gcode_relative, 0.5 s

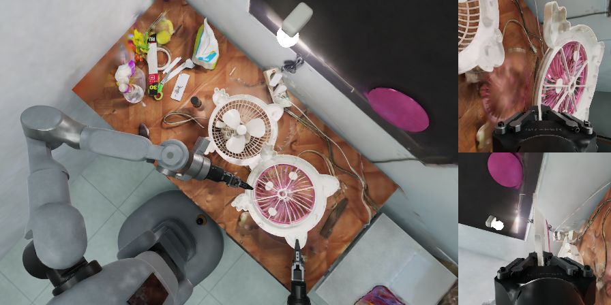R 451 -192 244, 61 80 3, 24 -14 -96, 11. L 440 32 201, 43 -76 -48, 22 -43 88, 6. Camera 419 118 1197, 4 5 -100, 79 -61 0

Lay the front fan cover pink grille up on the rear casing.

T1 G91 G1 X-8.8 Y12.4 Z15.3 A-1.9 B-7.1 C0.7 S0.0
T2 G91 G1 X-5.6 Y10.7 Z6.7 A-1.9 B-7.2 C0.6 S0.0
